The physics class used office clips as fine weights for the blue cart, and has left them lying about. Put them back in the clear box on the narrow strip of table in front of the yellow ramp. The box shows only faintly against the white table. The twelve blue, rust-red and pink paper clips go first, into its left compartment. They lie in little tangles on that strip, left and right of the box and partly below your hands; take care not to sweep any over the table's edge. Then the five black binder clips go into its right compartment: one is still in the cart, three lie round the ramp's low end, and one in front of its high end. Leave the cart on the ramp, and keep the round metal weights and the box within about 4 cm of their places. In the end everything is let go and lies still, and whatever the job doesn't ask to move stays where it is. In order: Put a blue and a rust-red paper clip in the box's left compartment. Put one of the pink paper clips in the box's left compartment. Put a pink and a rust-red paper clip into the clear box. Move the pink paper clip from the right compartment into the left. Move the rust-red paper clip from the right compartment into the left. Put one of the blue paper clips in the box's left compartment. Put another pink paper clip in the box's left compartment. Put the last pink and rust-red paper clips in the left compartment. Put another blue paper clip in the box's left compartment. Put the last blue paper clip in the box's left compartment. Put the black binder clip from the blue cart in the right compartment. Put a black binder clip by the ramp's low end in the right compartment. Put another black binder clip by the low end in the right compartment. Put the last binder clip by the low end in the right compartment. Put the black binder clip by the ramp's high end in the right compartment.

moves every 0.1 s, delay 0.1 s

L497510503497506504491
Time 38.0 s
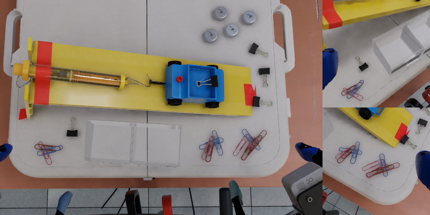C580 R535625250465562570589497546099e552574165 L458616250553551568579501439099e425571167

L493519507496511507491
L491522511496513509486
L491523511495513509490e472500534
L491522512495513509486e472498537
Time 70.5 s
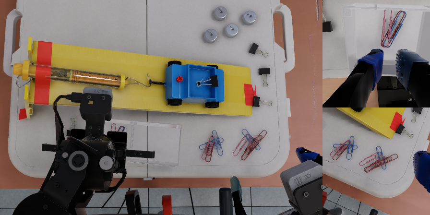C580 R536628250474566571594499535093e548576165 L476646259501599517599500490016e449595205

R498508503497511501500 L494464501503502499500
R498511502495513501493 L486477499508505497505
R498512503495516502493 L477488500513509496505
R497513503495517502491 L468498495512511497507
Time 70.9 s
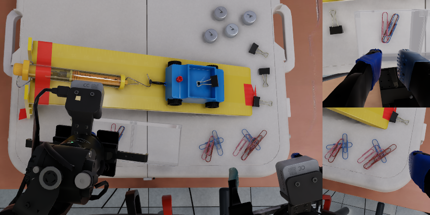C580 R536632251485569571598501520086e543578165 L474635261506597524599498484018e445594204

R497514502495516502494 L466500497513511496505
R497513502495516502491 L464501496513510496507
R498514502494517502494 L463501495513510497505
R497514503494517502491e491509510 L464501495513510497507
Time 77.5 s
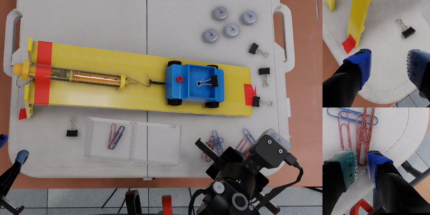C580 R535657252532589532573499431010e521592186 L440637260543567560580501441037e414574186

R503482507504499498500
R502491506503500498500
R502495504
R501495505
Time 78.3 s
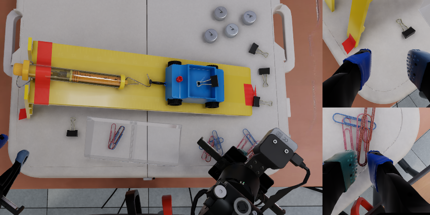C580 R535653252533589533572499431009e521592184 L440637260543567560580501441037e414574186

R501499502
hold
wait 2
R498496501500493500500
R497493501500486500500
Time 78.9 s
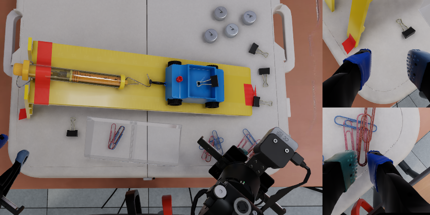C580 R535652253532588535574500433009e522591184 L440637260543567560580501441037e414574186

R497492500500484500500
R498493499500484499500
R497493499500483499500
R497493499500483500500
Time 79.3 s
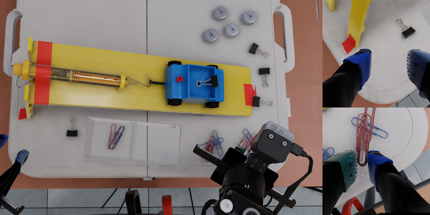C580 R534649254524587542587500451009e528591181 L440637260543567560580501441037e414574186

R497492499500484500500
R496492499500484500500
R495493499500484500500
R496494499500484499500
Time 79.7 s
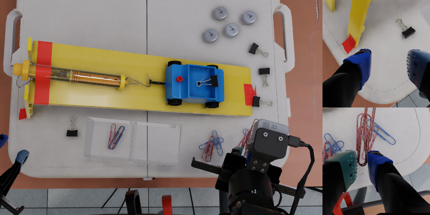C580 R532645255513587548596500473009e535590179 L440637260543567560580501441037e414574186

R496494499500483499500
R496494499499483500500
R496495499499484500500
R495495500500484500500
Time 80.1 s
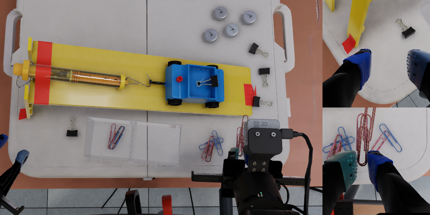C580 R530643255502587550600500497009e542588179 L440637260543567560580501441037e414574186

R494495500500484500500
R494495501500484499500
R494495501499483499500
R493495502500483500500
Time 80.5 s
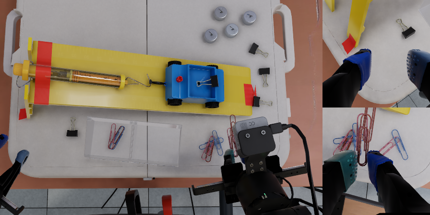C580 R528641255492587549599500517009e547586180 L440637260543567560580501441037e414574186

R494495503501484500500
R493496502500484500500
R494496502500484500500
R495497502500485500500
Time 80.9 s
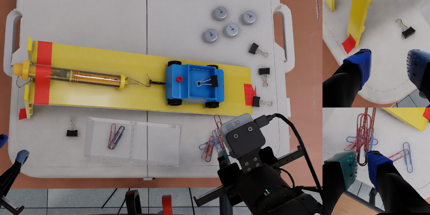C580 R524639255478587545590501543009e553585183 L440637260543567560580501441037e414574186

R497498502500491499500
R497499502500491499500
R494498501500486500500
R498499501500490500500
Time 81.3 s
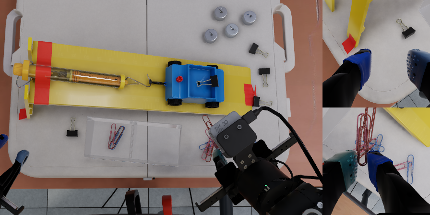C580 R522638256472587541583500556009e555584186 L440637260543567560580501441037e414574186

R501500502
hold
hold
hold
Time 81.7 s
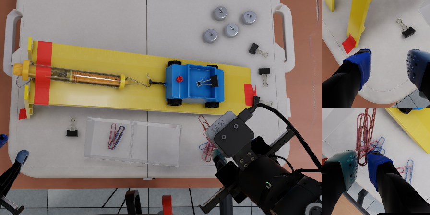C580 R522638256468587539578500563009e557584188 L440637260543567560580501441037e414574186

R489500501500497500500
R479498501500494500500
R468498502499492500500
R463498503499491499500
R468497503500493500500
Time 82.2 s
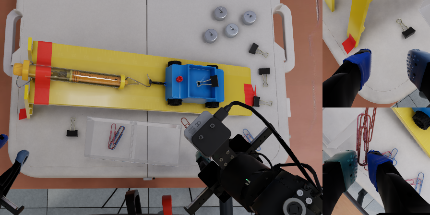C580 R513638256466588535572500570009e554586191 L440637260543567560580501441037e414574186

R469498503500493500500
R466500502499492499500
R470499503500493500500
R470499503500493500500
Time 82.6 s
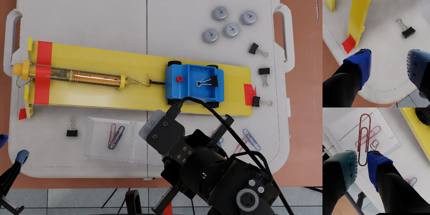C580 R502638257464588531565500576009e548590196 L440637260543567560580501441037e414574186

R467500502499492499500
R469498502499493500500
R471500503499493499500
R472503503499492497500
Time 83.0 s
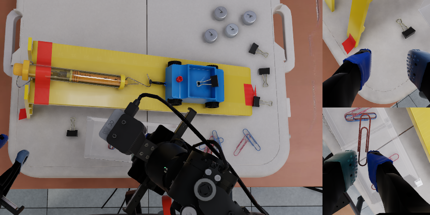C580 R489638258462589525556501583009e541592202 L440637260543567560580501441037e414574186

R474502502499494498500
R485506502497497494500
R493511501494499488500
R494512501493500488500
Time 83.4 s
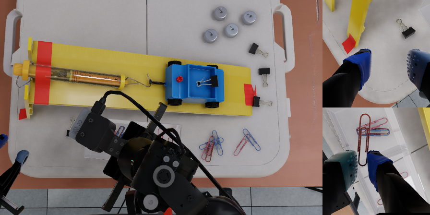C580 R482640258467593519550500587009e534593207 L440637260543567560580501441037e414574186

R494510502494500490500
R497508502496500491500e492496519
R497506502498500495500e498496516
R498506504499500497500
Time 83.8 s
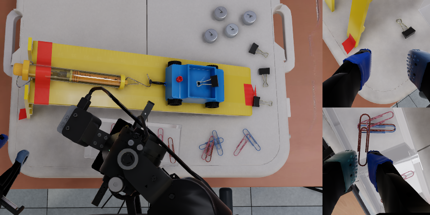C580 R480644257479597511550501587009e528593213 L440637260543567560580501441037e414574186

R498507503
R496506502499500498500
R496505501
R497502501e501497508
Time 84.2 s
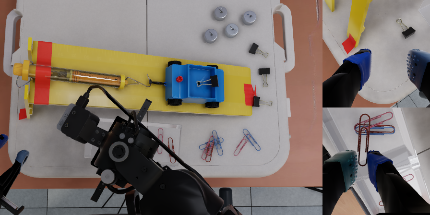C580 R480647258483598509549501587009e527592216 L440637260543567560580501441037e414574186

R498500500e503498507
R501500502
R501500502
hold
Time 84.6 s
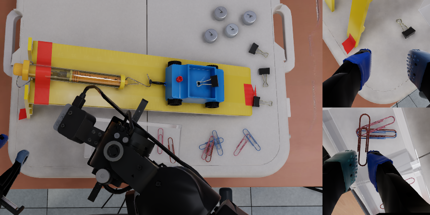C580 R479648258483598509549501587009e527591218 L440637260543567560580501441037e414574186

hold
hold
R500500500500500500508
R500500500500500500508
R500500500500500500505
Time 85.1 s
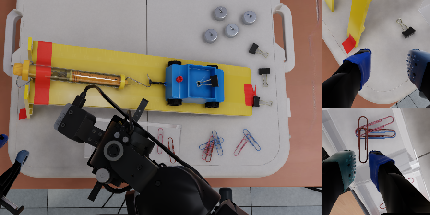C580 R479648258483598509549500587012e527591218 L440637260543567560580501441037e414574186

hold
hold
hold
R501487501501508501500
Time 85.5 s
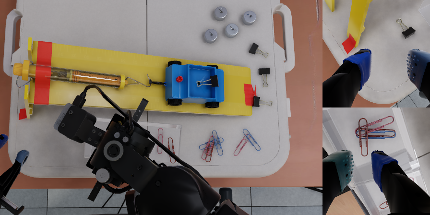C580 R479648258483598509549500587016e528591218 L440637260543567560580501441037e414574186

R502473502502516502500
R503476502502518504500
R506488501501518503500
R511496499500518501500e508501495
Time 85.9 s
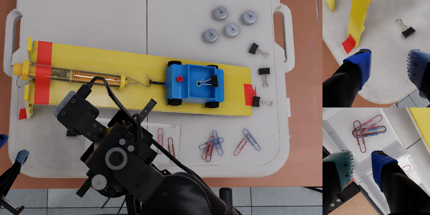C580 R480640260483597516566500575016e529592216 L440637260543567560580501441037e414574186

R510498499501518501500e509501496
R511499500501518500500
R511500499501518501500
R511500499500518501500
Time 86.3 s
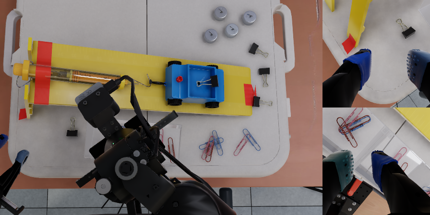C580 R484639261487597520582499557016e531592214 L440637260543567560580501441037e414574186

R512501499500518501500
R511500499501519501500e504501494
R511500498500519501500e503501493
R512500500501518501505
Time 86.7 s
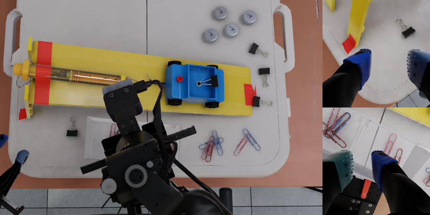C580 R489639261492597524595500532017e531593210 L440637260543567560580501441037e414574186

R511501500501518501505
R509502499500517501505
R506502499500515501500
R504502499500512501500e485502485
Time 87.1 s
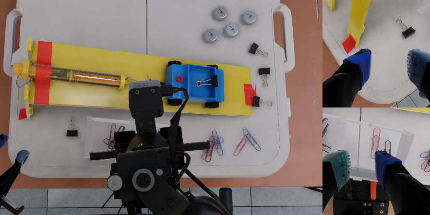C580 R495640261500596527600499505023e531594207 L440637260543567560580501441037e414574186

R504504499500510501500e483502484
R502507495499510502500
R504508496499510501500
R504506497499509500500
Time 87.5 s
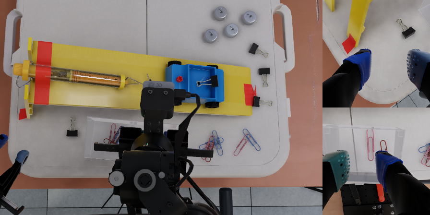C580 R496641262502596528600500492023e526594203 L440637260543567560580501441037e414574186

R502503498499505500500
R499501498e492500495
Re493500495
R498501498
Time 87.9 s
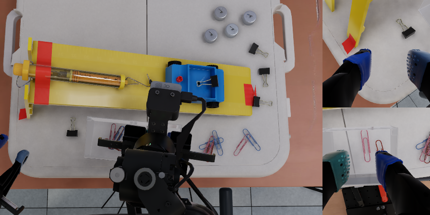C580 R497642262505596528599499483023e524594202 L440637260543567560580501441037e414574186

R500501498
hold
hold
hold
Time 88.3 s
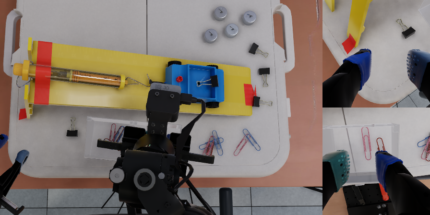C580 R497642261505596527599499483023e524594201 L440637260543567560580501441037e414574186

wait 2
R499508500503496500495
R499517499507492500495
R500522495504494499500
R503521494500497498500
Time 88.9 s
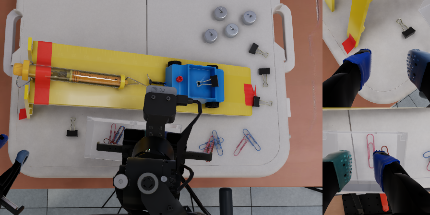C580 R496646262502594534599501489019e524594200 L440637260543567560580501441037e414574186

R502515497
R501508498
R501507499
R500507500
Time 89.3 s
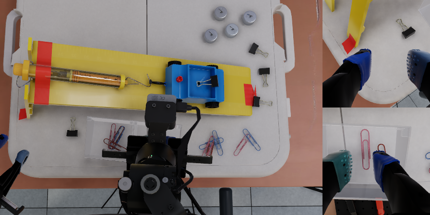C580 R497651261503594534600500492019e524594199 L440637260543567560580501441037e414574186

R500508499
R500508500
R500508500
R500506500
